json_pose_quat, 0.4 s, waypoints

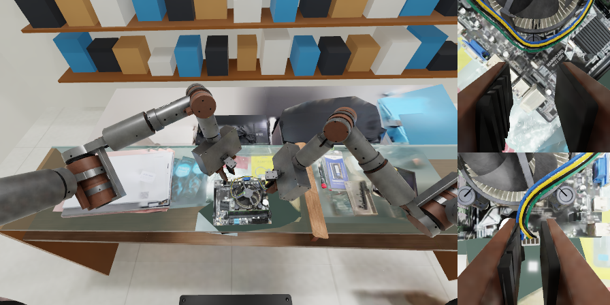R 502 -121 63, -1 42 -91, 100 2 0, 11. L 549 17 77, -23 -24 -94, -73 69 0, 25. Base. Head 0 51. Camera 155 -1 683, 62 2 -78, -1 -100 -3
{"right": {"position": [0.502, -0.121, 0.063], "rotation": [0.151, -0.683, -0.698, -0.150], "gripper": 0.011}, "left": {"position": [0.549, 0.017, 0.077], "rotation": [0.157, 0.389, -0.905, 0.067], "gripper": 0.025}, "base": [0.000, 0.000, 0.000], "head": [0.000, 0.899]}

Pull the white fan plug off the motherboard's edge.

{"right": {"rotation": [0.150, -0.683, -0.698, -0.150], "gripper": 0.000}, "left": {"position": [0.543, 0.009, 0.049], "rotation": [0.162, 0.386, -0.906, 0.065]}, "head": [0.000, 0.897]}
